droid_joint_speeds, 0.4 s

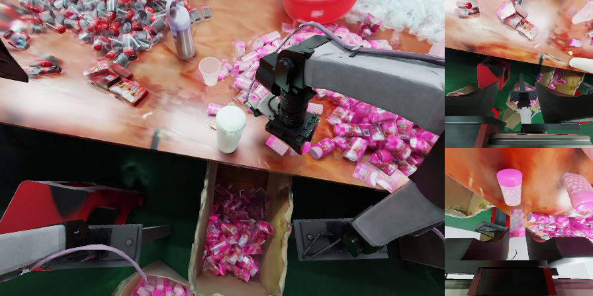R joints 29 109 79 -76 6 -18, 229 -221 78, -19 -23 -95, 75 -66 0, 36. L joints 10 85 110 -87 6 10, 276 356 310, 48 -2 -88, -3 -100 1, 87. Camera 52 1 558, 34 -2 -94, -3 -100 1

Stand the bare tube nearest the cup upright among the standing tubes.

[0.07, 0.45, 0.25, -0.25, 0.09, 0.09, 0.71, 0.00, 0.00, 0.00, 0.00, 0.00, 0.00, 0.00]
